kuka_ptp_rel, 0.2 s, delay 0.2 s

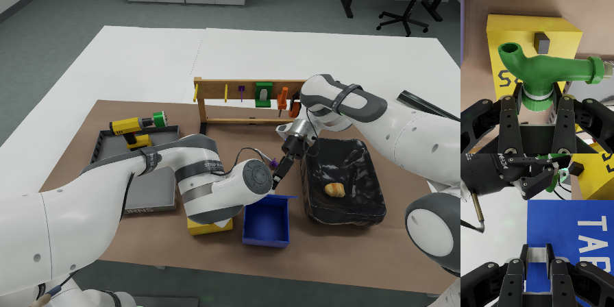R joints 6 20 11 -100 44 69 -57, 366 -81 227, -81 46 -36, 41 1 -91, 23. L joints -38 -12 -21 -132 20 111 99, 323 98 168, 23 35 -91, -34 90 26, 40. Camera 17 7 866, 58 7 -81, 10 -100 -1

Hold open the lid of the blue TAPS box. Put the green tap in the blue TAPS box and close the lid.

R: PTP_REL {A1 -0.08, A2 -3.30, A3 -0.30, A4 -4.02, A5 -1.02, A6 1.69, A7 -3.45}
R: GRIP(0.0)
L: PTP_REL {A1 0.75, A2 -6.54, A3 2.01, A4 -5.09, A5 -3.09, A6 -2.41, A7 6.65}
L: GRIP(0.0)
